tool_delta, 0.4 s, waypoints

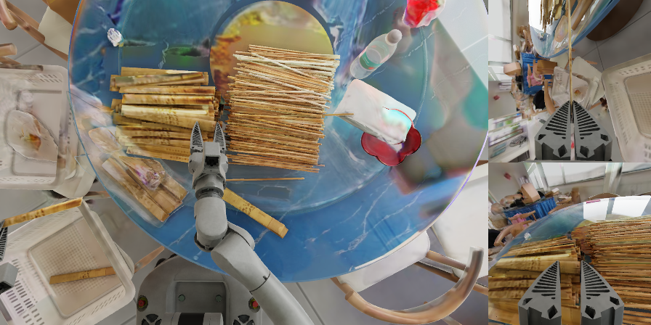R -98 899 159, -9 60 80, 98 18 -2, 49. L -676 892 -122, -17 66 73, 17 75 -64, 4. Camera 1007, 1 100 6, 100 -1 0

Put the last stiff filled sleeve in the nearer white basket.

R503489502502501499502 L431607498481500500496
